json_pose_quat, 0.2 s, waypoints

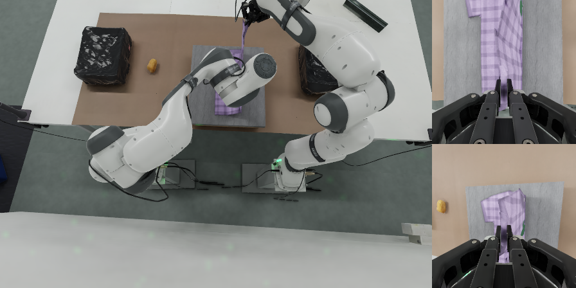R 532 -93 359, 12 30 -95, 0 -95 -31, 11. L 250 -66 294, 34 12 -93, 0 -99 -13, 11. Camera -221 8 1101, 25 1 -97, 5 -100 0
{"right": {"position": [0.532, -0.093, 0.359], "rotation": [0.154, -0.986, 0.011, -0.061], "gripper": 0.011}, "left": {"position": [0.250, -0.066, 0.294], "rotation": [0.062, -0.983, 0.011, -0.174], "gripper": 0.011}}

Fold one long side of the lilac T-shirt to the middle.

{"right": {"position": [0.536, -0.101, 0.349], "rotation": [0.142, -0.987, 0.003, -0.078], "gripper": 0.000}, "left": {"position": [0.242, -0.094, 0.290], "rotation": [0.036, -0.988, 0.007, -0.153], "gripper": 0.000}}
